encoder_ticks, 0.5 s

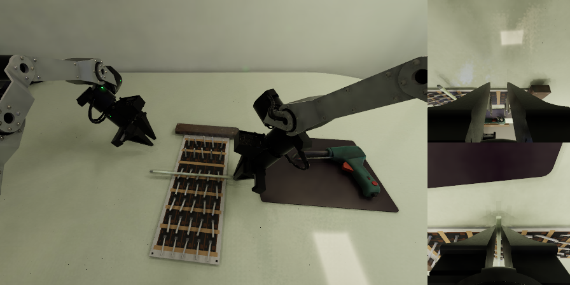R joints 23 117 68 -26 -27 -57, 337 -62 28, 3 49 -87, -100 9 2, 6. L joints 0 143 114 -64 35 96, 459 182 37, -6 -58 -81, 99 -10 0, 24. Camera 30 1 476, 69 -1 -72, 0 -100 1
2312,3378,2822,1754,1746,1395,6,2044,3671,3341,1316,2452,3139,24

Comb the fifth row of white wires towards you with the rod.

2249,3508,3130,1564,1732,1330,0,2044,3671,3341,1316,2452,3139,25
